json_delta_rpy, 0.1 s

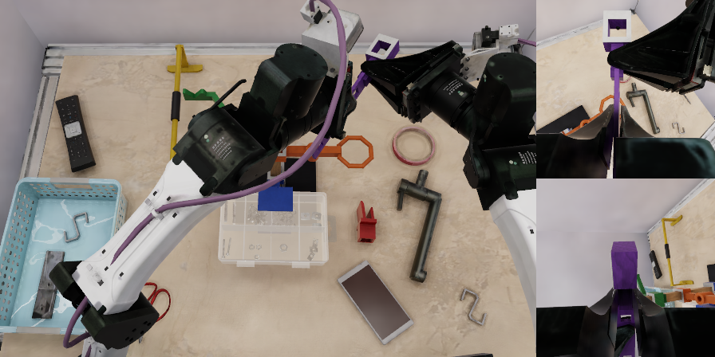R 422 -144 387, 81 56 -21, -7 -26 -96, 16. L 374 -99 387, 68 -62 -40, -57 -79 25, 5. Camera -7 1 983, 40 2 -92, 0 -100 -2

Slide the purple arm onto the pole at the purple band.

{"right": {"grip": 0.00}, "left": {"position": {"x": -0.6, "y": 0.3, "z": -0.8}, "rotation": {"roll": 0.1, "pitch": 0.1, "yaw": 0.0}, "grip": 0.25}}
